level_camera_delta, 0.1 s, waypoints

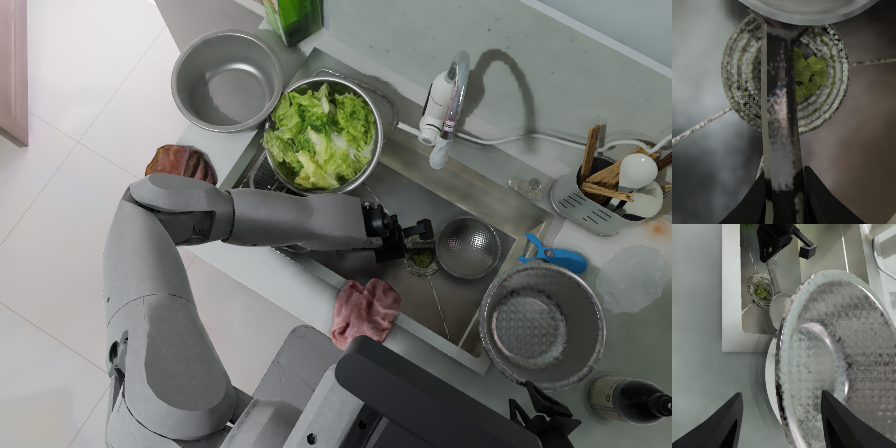R 335 1085 -62, -24 62 75, 48 -59 65, 48. L 144 1365 261, 34 94 -6, 15 -11 -98, 22. Camera 1202, 0 97 23, 100 0 0

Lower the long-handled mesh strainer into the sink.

R499499502501501501501 L494512495498501505478
